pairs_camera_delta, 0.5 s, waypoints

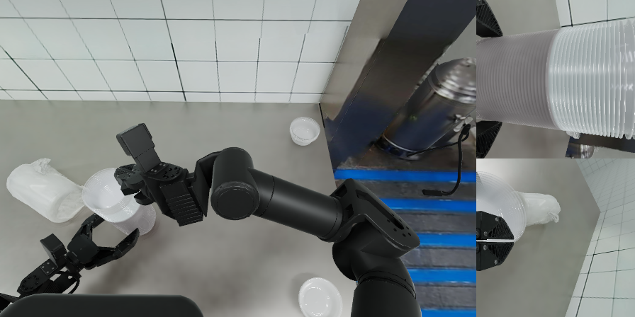R -268 30 591, -73 -11 68, 62 -52 58, 4. L -315 169 722, 57 -53 63, 81 50 -31, 100. Camera 793, 0 -52 -85

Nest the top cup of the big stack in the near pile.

R: position x=-1 y=-31 z=-50 grip=-2 | L: position x=+0 y=+0 z=+0 rotation rx=-0.1 ry=+0.0 rz=+0.0 grip=-3
